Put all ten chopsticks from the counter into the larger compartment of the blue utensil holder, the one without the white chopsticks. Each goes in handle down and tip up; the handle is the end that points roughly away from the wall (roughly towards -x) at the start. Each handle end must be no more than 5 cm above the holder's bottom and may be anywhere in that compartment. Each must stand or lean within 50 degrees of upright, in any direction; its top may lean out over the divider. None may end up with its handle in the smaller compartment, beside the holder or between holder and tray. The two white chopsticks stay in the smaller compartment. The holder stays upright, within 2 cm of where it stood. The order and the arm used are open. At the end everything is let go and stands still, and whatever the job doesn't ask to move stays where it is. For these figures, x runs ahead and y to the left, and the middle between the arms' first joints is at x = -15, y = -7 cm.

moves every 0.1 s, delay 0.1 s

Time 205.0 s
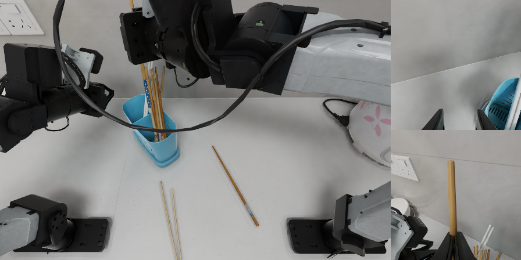C556 R476552341442527577581516556004 L447601346521560577596500474028

R503496499
hold
R500502500
R500503500
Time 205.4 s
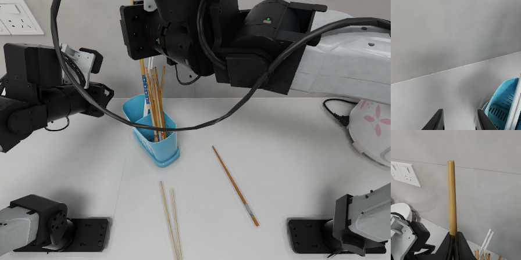C556 R477550340442524578581517556004 L447601346521560577596500474028

R500503500
R500503500
R500503500
R500503500
R500503500
R500503500
R500503500
R499511500500499502500
R498519501501499504500
R497544501502499505500
R496560501502499505500
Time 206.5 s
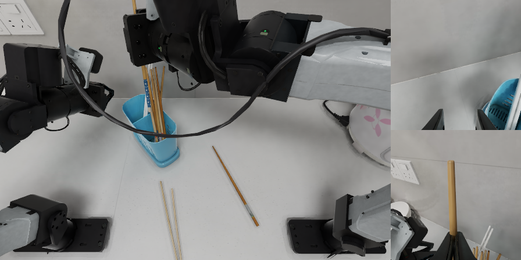C556 R477555340442524578581517556004 L447600346521560577596500474028

R496568501502499505500
R496564501502499505500
R494550502502499506500
R493544502502499505500
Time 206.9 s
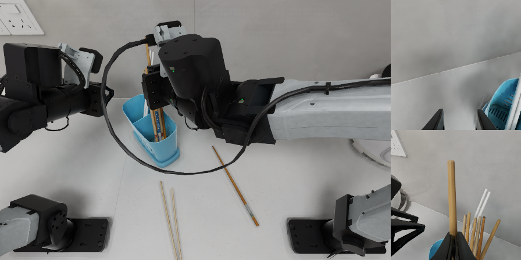C556 R478579339442526577582516555004 L447600346521560577596500474028

R495534502501499503500
R496528501500499501500
R497518501
R497513501
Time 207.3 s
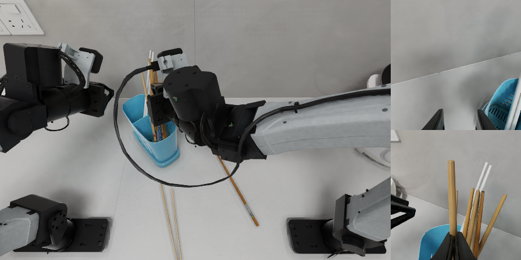C556 R478589340442525578581517556004 L447600346521560577596500474028

R498511501
R498511500
R498513500
R498513500
